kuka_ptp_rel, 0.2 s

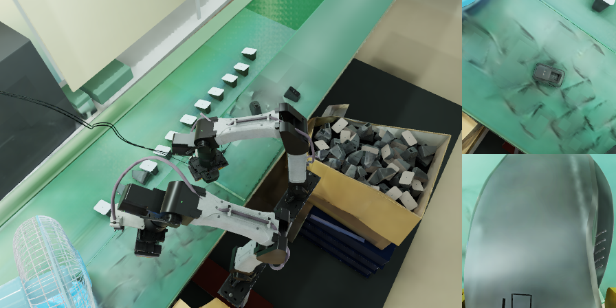R joints 32 100 82 -72 3 57, 278 -9 124, 4 -3 -100, -43 -90 1, 65. L joints 26 75 98 -84 -1 -9, 244 288 313, 42 22 -88, 56 -83 6, 93. Camera -103 396 1167, 30 -42 -86, -82 -57 0

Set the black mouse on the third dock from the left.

R: PTP_REL {A1 -4.49, A2 -1.02, A3 -0.99, A4 0.37, A5 0.21, A6 -3.21}
R: GRIP(58.9)
L: GRIP(93.7)
